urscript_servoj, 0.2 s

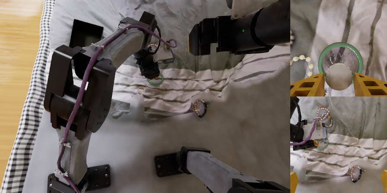R joints -13 77 100 -83 -5 -10, 278 -227 316, 49 -2 -87, -2 -100 1, 93. L joints -32 129 103 -54 25 50, 361 -130 47, -10 -44 -89, -99 -6 14, 31. Camera 72 -4 591, 32 -12 -94, -15 -99 8
servoj([-0.2191, 1.3525, 1.7416, -1.4534, -0.0899, -0.1780]) # right
rq_move(0) # right
servoj([-0.5612, 2.2540, 1.7916, -0.9350, 0.4446, 0.8787]) # left
rq_move(171) # left

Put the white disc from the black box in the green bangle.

servoj([-0.5679, 2.2872, 1.7578, -0.9230, 0.4401, 0.8719]) # left
rq_move(200) # left
